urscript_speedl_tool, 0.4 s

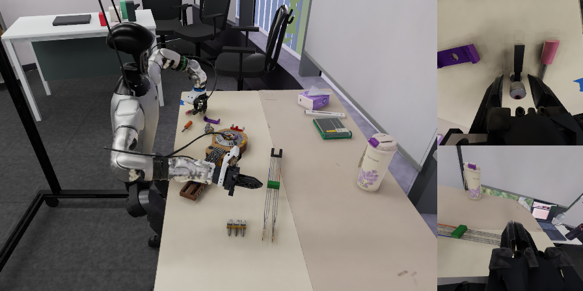R 110 600 640, 98 16 -15, -10 -24 -96, 2. L -87 752 1316, 1 100 0, -82 1 58, 42. Camera 768, 0 59 81, 100 0 0

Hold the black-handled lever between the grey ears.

speedl(in_tool([0.000, 0.000, 0.000, 0.00, 0.00, 0.00]), a=5) # right
rq_move(251) # right
speedl(in_tool([-0.001, 0.002, 0.001, 0.00, 0.01, -0.01]), a=5) # left
rq_move(136) # left
